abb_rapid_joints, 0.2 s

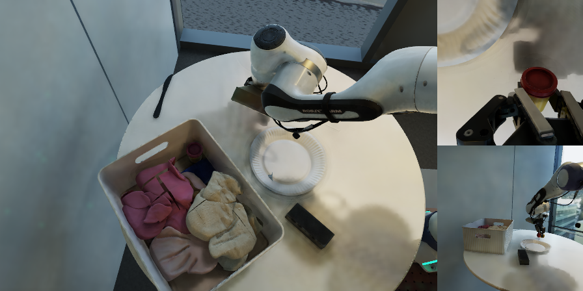R joints 0 18 -31 -106 -4 123 88, 525 -347 37, -10 -20 -97, 90 -43 -1, 38. Camera 629 255 865, 4 -46 -88, -100 -8 0
MoveAbsJ [-0.5,18.3,-31.3,-106.3,-4.4,123.3,87.5], vmax, fine, tool0;
g_MoveTo 38.2;

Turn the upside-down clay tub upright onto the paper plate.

MoveAbsJ [-8.9,12.7,-28.2,-105.8,15.8,114.2,69.6], vmax, fine, tool0;
g_MoveTo 0.0;
